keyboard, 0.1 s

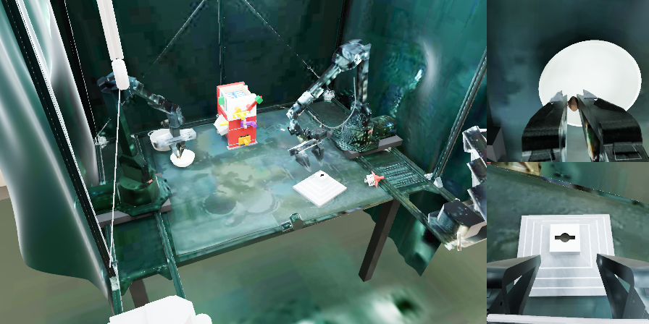R 273 841 1044, 44 71 -55, -78 0 -62, 55. L -261 888 1169, -1 100 -1, 87 1 49, 9. Camera 936, 0 62 78, 100 0 0

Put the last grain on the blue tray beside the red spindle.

L> d5 r21 w7 x9
